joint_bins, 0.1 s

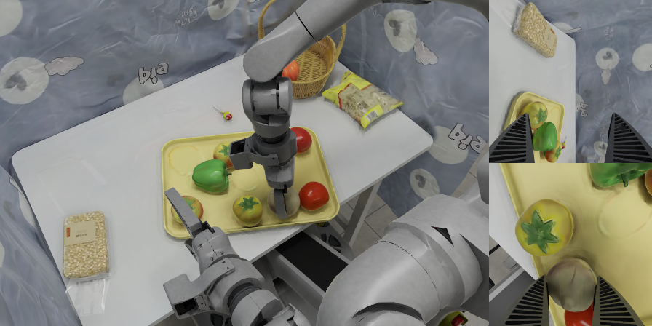R joints 26 1 -132 -87 158 -56 -31, 350 -5 43, -11 -13 -99, 77 -64 0, 74. L joints 154 -17 -12 -163 -97 22 25, 361 248 185, 93 -3 -38, 38 0 93, 119. Camera -46 379 906, 50 -34 -80, -56 -83 0

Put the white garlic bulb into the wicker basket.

132 128 129 127 131 126 128 147 128 128 128 128 128 128 128 253
